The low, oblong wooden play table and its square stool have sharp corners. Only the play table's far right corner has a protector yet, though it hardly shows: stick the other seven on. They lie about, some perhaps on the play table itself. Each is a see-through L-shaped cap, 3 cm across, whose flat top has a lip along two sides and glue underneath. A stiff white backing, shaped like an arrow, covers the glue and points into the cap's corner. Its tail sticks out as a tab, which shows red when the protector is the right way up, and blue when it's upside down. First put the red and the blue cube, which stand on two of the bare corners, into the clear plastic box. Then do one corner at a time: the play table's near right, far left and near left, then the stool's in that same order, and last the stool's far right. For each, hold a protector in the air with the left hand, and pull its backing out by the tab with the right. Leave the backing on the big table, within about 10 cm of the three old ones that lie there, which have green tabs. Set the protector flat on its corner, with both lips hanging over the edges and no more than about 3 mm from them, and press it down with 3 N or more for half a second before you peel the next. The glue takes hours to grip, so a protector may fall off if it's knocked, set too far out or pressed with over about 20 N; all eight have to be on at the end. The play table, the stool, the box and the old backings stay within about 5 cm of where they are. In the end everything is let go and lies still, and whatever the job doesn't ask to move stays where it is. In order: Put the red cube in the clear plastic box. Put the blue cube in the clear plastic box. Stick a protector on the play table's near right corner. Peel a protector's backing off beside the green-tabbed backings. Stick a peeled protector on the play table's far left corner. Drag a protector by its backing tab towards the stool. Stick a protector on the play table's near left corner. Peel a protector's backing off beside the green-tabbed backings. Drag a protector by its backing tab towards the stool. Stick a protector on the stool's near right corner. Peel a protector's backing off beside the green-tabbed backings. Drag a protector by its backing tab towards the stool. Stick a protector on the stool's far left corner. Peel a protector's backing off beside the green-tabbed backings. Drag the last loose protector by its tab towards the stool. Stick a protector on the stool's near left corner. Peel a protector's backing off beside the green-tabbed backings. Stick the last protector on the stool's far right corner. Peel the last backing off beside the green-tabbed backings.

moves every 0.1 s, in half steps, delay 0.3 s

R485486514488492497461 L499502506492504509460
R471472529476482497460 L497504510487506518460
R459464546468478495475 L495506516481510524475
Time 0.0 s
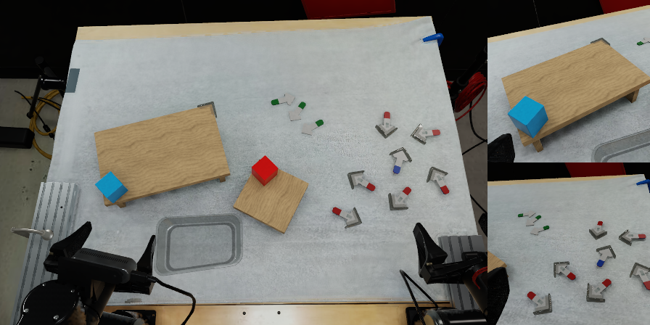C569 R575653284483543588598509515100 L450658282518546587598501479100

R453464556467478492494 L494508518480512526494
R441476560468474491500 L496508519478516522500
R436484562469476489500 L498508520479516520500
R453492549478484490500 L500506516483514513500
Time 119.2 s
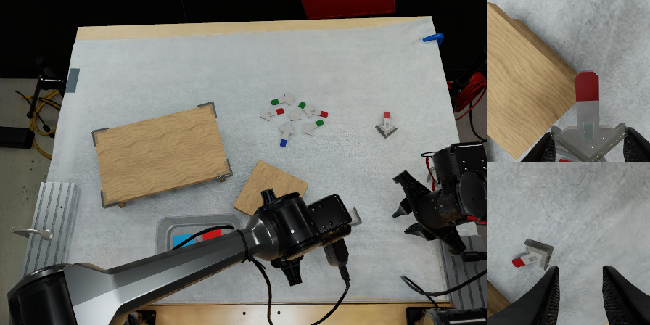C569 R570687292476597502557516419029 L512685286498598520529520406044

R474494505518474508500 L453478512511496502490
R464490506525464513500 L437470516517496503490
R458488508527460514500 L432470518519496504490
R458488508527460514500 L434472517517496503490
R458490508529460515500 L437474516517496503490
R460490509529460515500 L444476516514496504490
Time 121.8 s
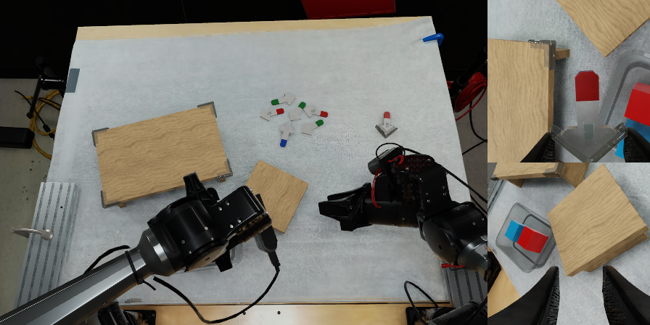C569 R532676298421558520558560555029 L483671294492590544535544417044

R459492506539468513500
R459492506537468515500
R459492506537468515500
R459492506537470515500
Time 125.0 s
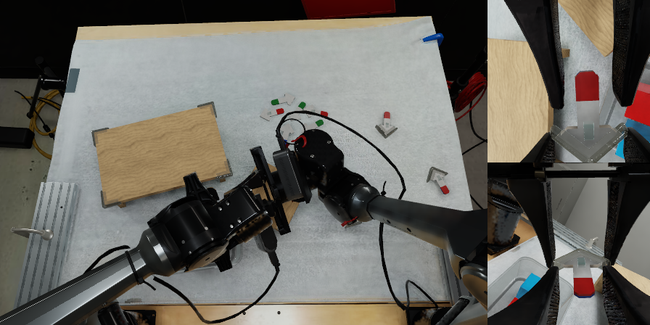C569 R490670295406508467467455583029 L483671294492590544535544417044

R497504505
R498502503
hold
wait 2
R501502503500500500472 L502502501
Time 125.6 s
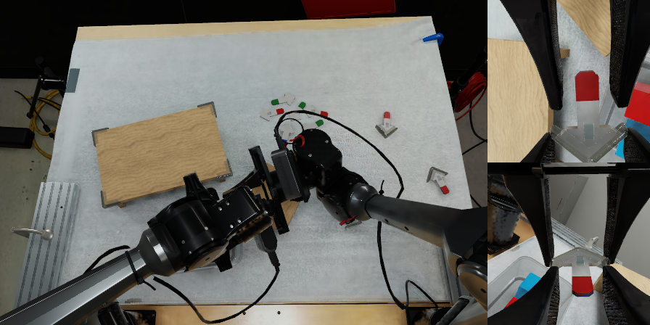C569 R490670296406508467467455583029 L483671294492590544535544417044

R501502503500500500472
R499500502500500500486
R500500500500500500490
R500502500500500500490
R502500501500500500490
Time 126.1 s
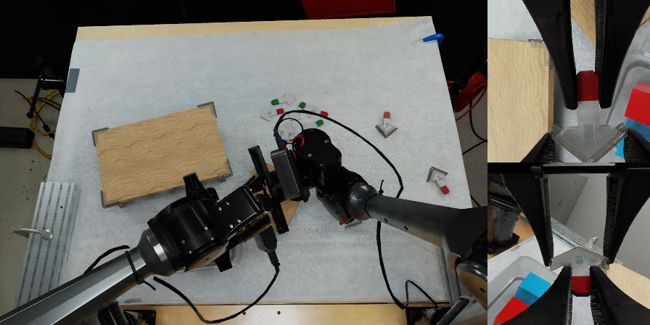C569 R490670296406508467467455583011 L483671294492590544535544417044

R510500503
R518498506
R530498508
R541496513
R554494515
R563494516
R563498530496504495490 L509504493498488496490
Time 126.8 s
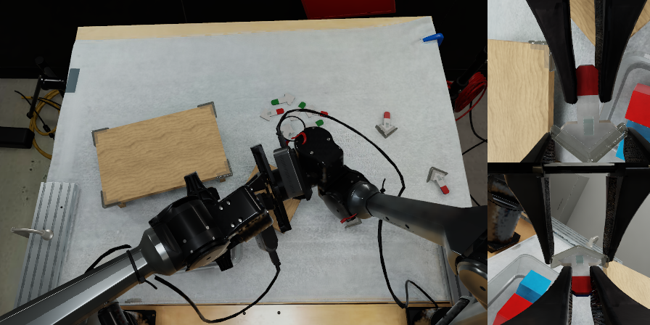C569 R492670297406508466467455583011 L483671294492589544535544417044

R560506547493510489490 L519508491495476492490
R550506548493512489490 L524508491495472492490
R543508558492514486490 L531508491494468490490
R540510563490518485490 L535508488492466486490
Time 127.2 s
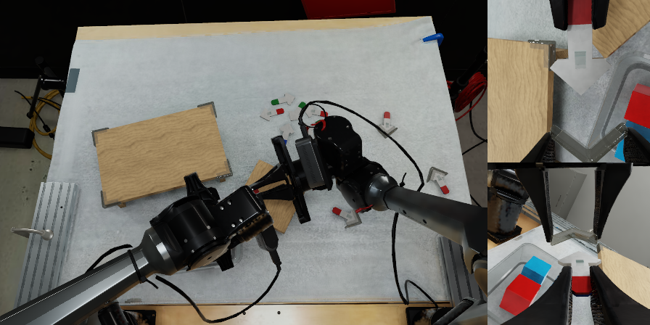C569 R501671302405509469468457584011 L483672294491590543537543418044

R533508559492518486490 L530508488492470486490
R532518563490520482490 L532508484491468488490
R533524570486522480490 L535508484489466487490
R531524562490522482490 L532508484491470488490
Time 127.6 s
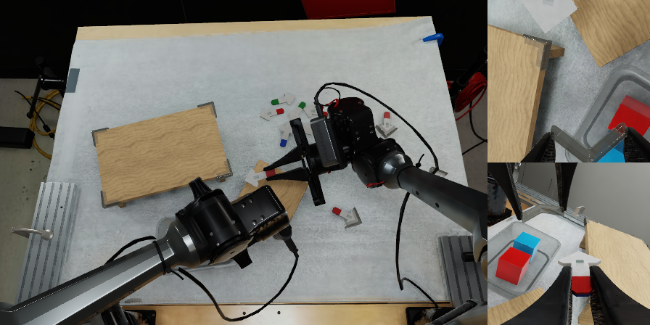C569 R508672312404515476472463589011 L487674293487591540553540425044

R533526566488522481490 L534508485491468488490
R535526570489524479490 L535508484491466488490
R531522565490522482490 L532508484491468488490
R533522566488522481490 L532508484491468488490
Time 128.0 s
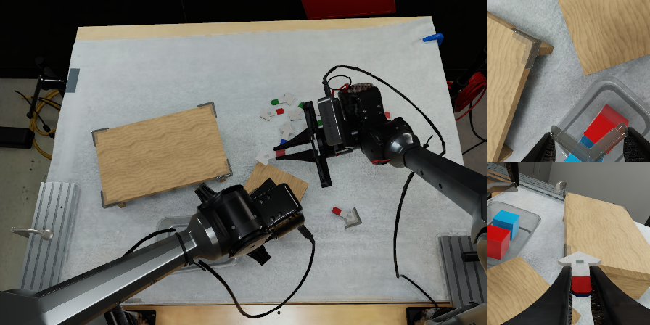C569 R512675322404523486480472594011 L491676292486593534567534435044

R534524569486524480490 L535510484490466485490
R532522563488522481490 L532508484491470488490
R533522566486522480490 L534508485489468487490
R535524570486524480490 L537508485489466487490
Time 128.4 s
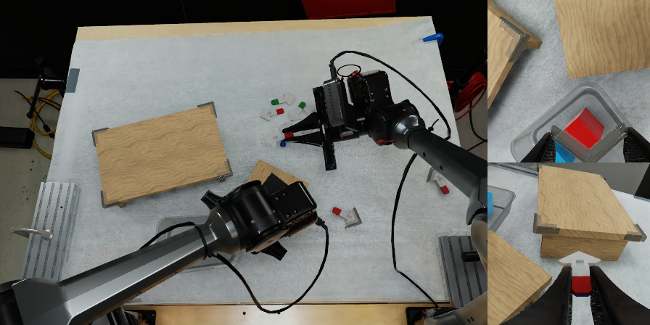C569 R517679333405532496488479597011 L495678290485595528580528447044

R532520563488522481490 L532506484491470488490
R536522565486524480490 L533506483491468488490
R537522571484524479490 L535508484491466488490
R533520562485522482490 L532506484491468488490
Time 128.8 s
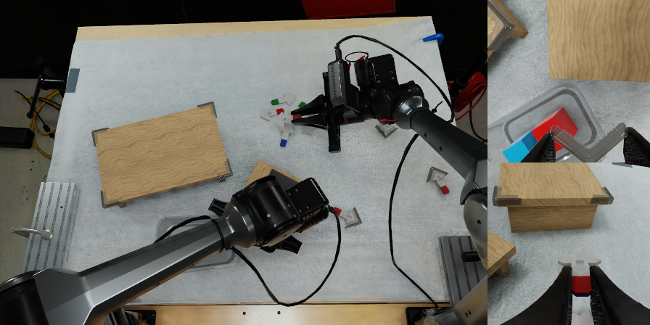C569 R522683345409542504498485599011 L500680289486597522590522461044

R536522565485524482490 L535508484489466487490
R536524568486526480490 L538508483489464487490
R531520558489522484490 L535506484491470488490
R531522551489520484490 L538508483492468486490
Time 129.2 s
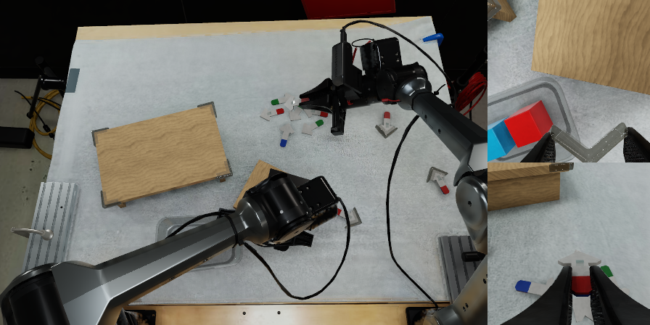C569 R527686355415551512508491599011 L504682288488598516596516478044

R527524544489518487490 L540508484492468486490
R524522538489516487490 L539506486492470486490
R519524530493514489490 L539506488492470486490
R516522524493512491490 L539504488492470486490
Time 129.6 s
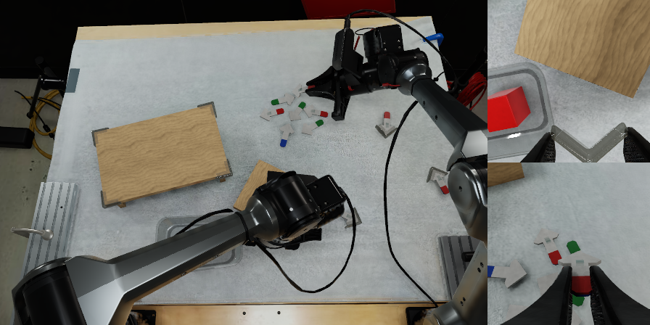C569 R531690365421559517518495598011 L508684286490599510599511495044

R513522517495510492490 L538504487492472486490
R511516513496508495490 L532502489494478487490
R508512510498506496490 L529502490494482490490
R508510507 L529500490494482490490
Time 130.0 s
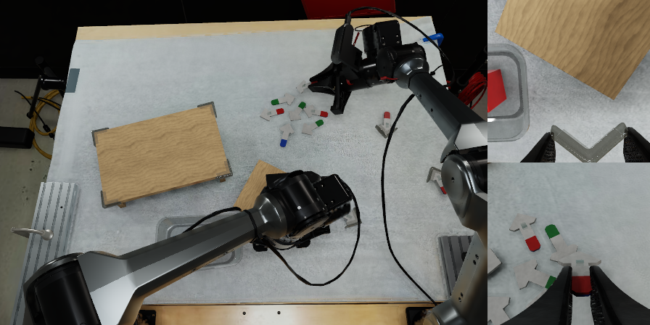C569 R533694369426564520524498597011 L512686285493600505599506512044

R508512507 L529502490494482490490
R508512507 L531502491494482490490
R508512507 L528500491494484490490
R506506506 L524498491496490491490
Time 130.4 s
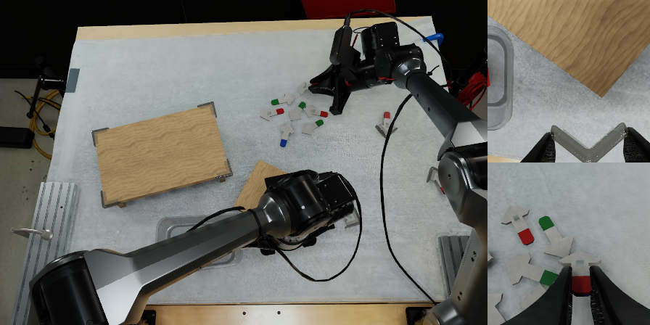C569 R534697370428566520526500597011 L515687284496600503597503523044

R506502506 L518496492497494494490
R505500503 L516494493499498495490
R505500503 L513494494
R505500503 L513494494
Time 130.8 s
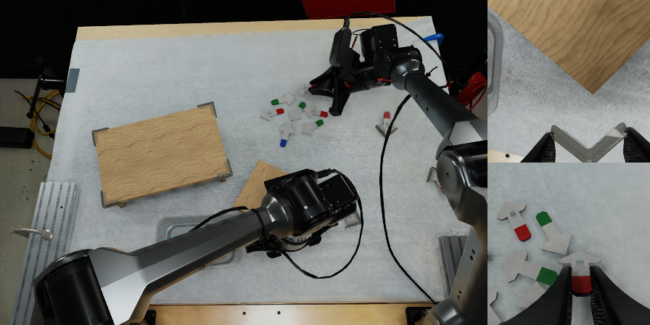C569 R534699371428566520526500597012 L517688284498600501595501530044

R505500503 L513494494
R505500503 L510496494
L506498497
hold
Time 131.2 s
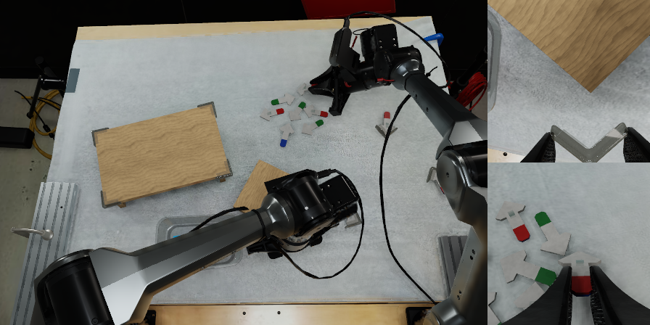C569 R534699371428566520526499597012 L517687283499600501595501531044

hold
hold
hold
R500498500500500500519 L497518510
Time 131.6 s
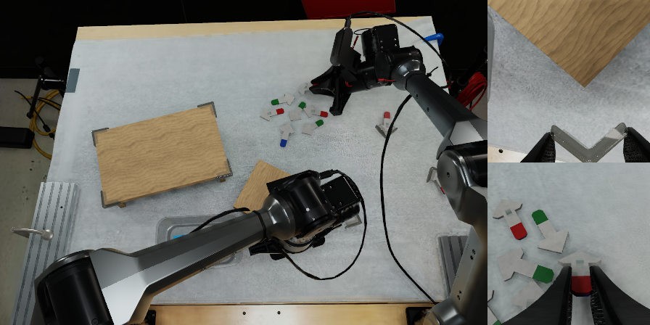C569 R535699371428566521527499596012 L518687283501600500595499531044

R500498500500500500519 L493536519500502500490
R500496500500500500514 L491544523
R500494500 L487546522
R515472486498506499500 L485532526
R530450473496510495500 L484520528
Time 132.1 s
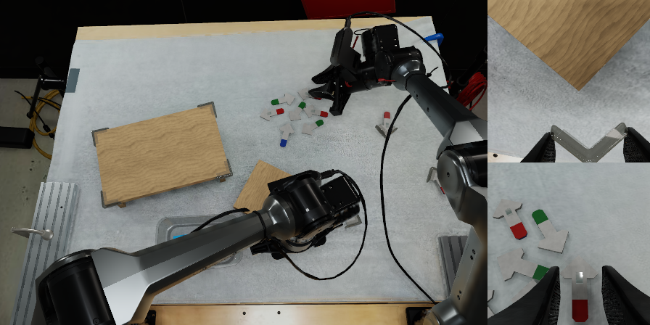C569 R535699371428566521527499596028 L519689284502600501595498531044

R533444471496510495500 L485512526
R546458462492514490500 L488510516
R556480449486518485500 L490508508
R557494447482520483500 L492506505
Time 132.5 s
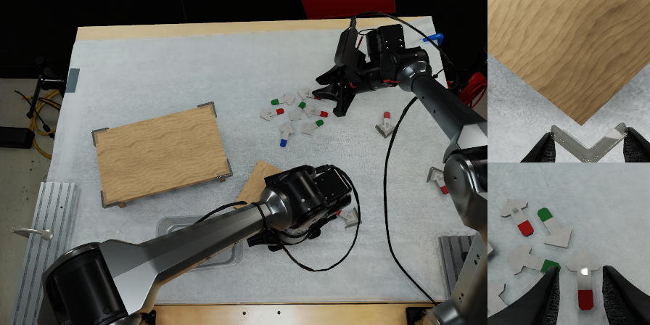C569 R537695369430567522530500595029 L518693288502600501595498531044

R560500445482522483500 L494506503
R564502443483524481500 L494506503
R558500446484522484500 L494504503
R560500445482522483500 L494504503
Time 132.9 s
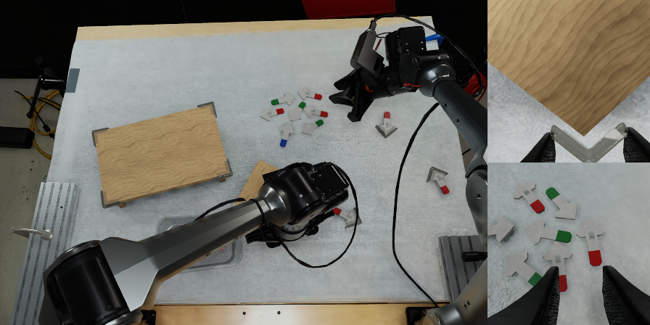C569 R546691362437574524539503592029 L517694289501600501595498531044

R561500443482522483500 L495504501
R558500446484520484500 L496504500
R560502445482522483500 L497502498
R562502442483524481500
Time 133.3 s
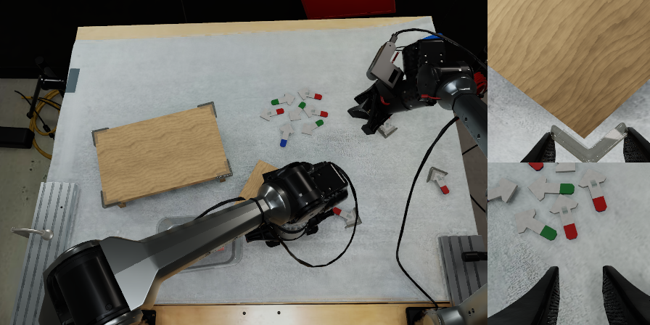C569 R556692353448582525551506586029 L517694289501600501595499530044

R558502446484522484500
R559502444482522483500
R562502442482524483500
R556500445484522484500
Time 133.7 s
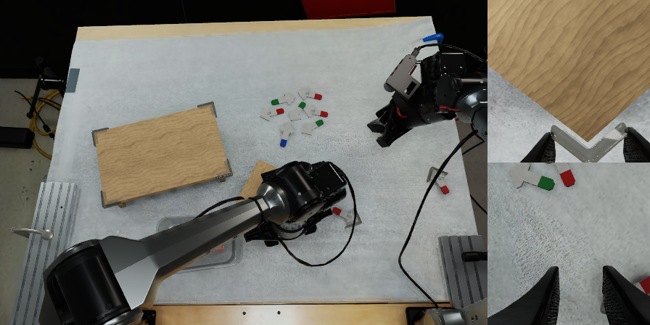C569 R566692345459588524562508578029 L516694289501600500595499531044

R559500444482524483500
R561500441481524482500
R556502445484522484500
R557502443482524483500
